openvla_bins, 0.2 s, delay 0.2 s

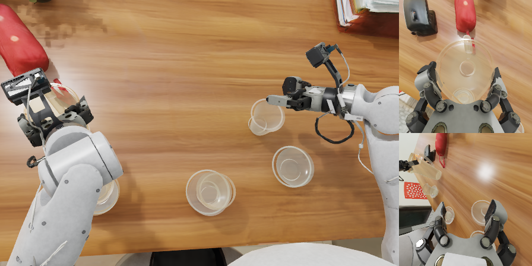R 182 -96 778, -84 -20 50, 53 -38 76, 96. L -295 -41 673, -50 -38 78, 83 -47 30, 110. Camera 864, 18 -29 -94

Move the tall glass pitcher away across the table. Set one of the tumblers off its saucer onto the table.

126 119 116 106 101 149 200 111 128 126 129 126 117 144
